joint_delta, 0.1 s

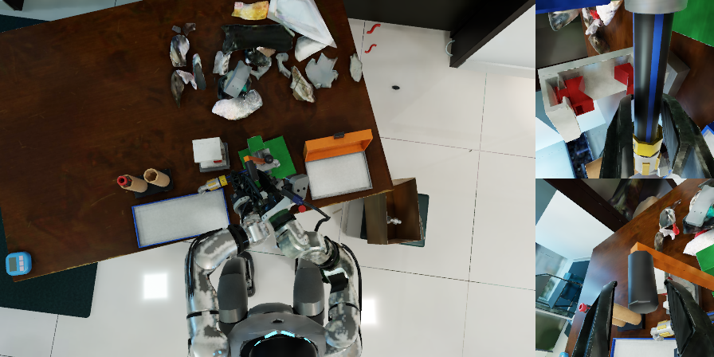R joints -52 -15 18 -22 94 23 -63, 363 32 282, 86 47 -20, 21 -67 -71, 37. L joints -81 19 -94 20 -78 63 62, 388 86 77, 84 30 -45, -43 -14 -89, 17. Camera 261 5 1189, 10 -1 -99, -5 -100 0

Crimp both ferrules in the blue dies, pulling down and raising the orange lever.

R498500499500501500499463 L502500499501501499498483
